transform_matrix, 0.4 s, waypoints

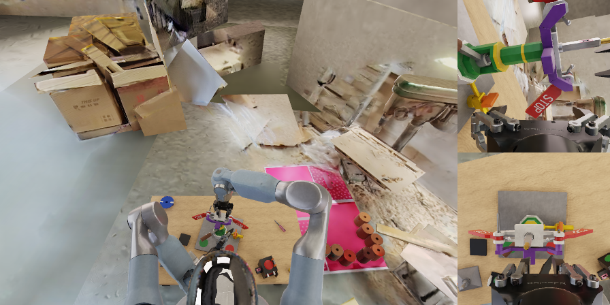R 470 -1 631, -4 1 -100, -22 -98 0, 35. L 427 -41 531, 78 -59 -21, 7 -25 97, 103. Camera -59 1 1676, 68 -3 -74, -1 -100 2
right matrix: 0.975 -0.220 -0.038 0.470 -0.220 -0.976 0.009 -0.001 -0.039 0.000 -0.999 0.631; gripper: 0.035
left matrix: 0.618 0.071 0.783 0.427 0.772 -0.245 -0.586 -0.041 0.151 0.967 -0.206 0.531; gripper: 0.103

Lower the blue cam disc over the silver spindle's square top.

right matrix: 0.976 -0.213 -0.051 0.430 -0.213 -0.977 0.005 -0.104 -0.051 0.006 -0.999 0.705; gripper: 0.036
left matrix: 0.381 0.377 0.844 0.418 0.907 0.022 -0.420 0.088 -0.176 0.926 -0.333 0.517
